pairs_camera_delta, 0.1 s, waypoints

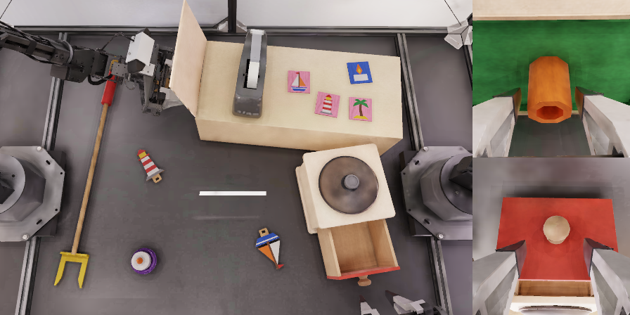R 255 255 652, -9 -27 96, -99 16 -4, 44. L -94 -151 813, 92 21 34, -10 95 -30, 42. Camera 795, 1 -30 -95

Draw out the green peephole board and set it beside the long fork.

R: position x=+0 y=+2 z=-7 rotation rx=-1.3 ry=-0.7 rz=-0.3 grip=+1 | L: position x=+0 y=+0 z=+0 rotation rx=+0.0 ry=+0.0 rz=-0.2 grip=-30
